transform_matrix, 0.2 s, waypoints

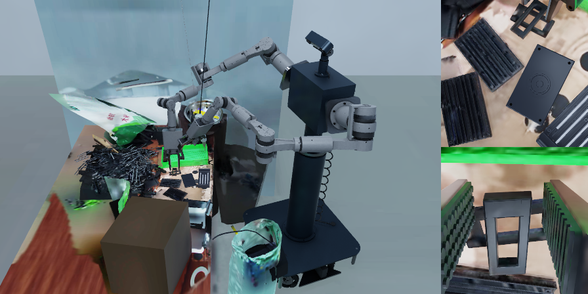R 602 -217 23, 7 25 -97, -97 26 -1, 34. L 560 -112 208, 35 -40 -85, -90 -41 -17, 79. Camera 946 1414 1274, -28 -78 -56, -94 34 0
right matrix: -0.251 -0.965 0.072 0.602 -0.933 0.261 0.247 -0.217 -0.257 -0.005 -0.966 0.023; gripper: 0.034
left matrix: 0.277 -0.897 0.346 0.560 -0.820 -0.408 -0.402 -0.112 0.501 -0.172 -0.848 0.208; gripper: 0.079

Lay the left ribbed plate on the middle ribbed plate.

right matrix: -0.251 -0.965 0.070 0.602 -0.934 0.261 0.246 -0.218 -0.256 -0.004 -0.967 0.030; gripper: 0.036
left matrix: 0.277 -0.896 0.346 0.560 -0.823 -0.407 -0.396 -0.110 0.496 -0.175 -0.851 0.203; gripper: 0.081
